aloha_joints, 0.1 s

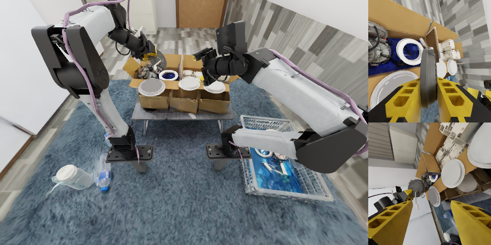R joints 33 46 54 -36 4 82, 241 -86 533, 77 42 -48, -33 -38 -86, 70. L joints -1 93 95 -61 40 -8, 377 121 525, 39 -65 -65, -21 -75 63, 21. Camera -248 -3 799, 61 -3 -79, -3 -100 2
[-0.010, 1.619, 1.652, -1.064, 0.706, -0.141, 0.22, 0.577, 0.798, 0.938, -0.636, 0.072, 1.428, 0.74]

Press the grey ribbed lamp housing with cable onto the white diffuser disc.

[-0.072, 1.492, 1.491, -0.790, 0.819, -0.536, 0.00, 0.455, 0.798, 1.001, -0.526, -0.169, 1.595, 0.74]
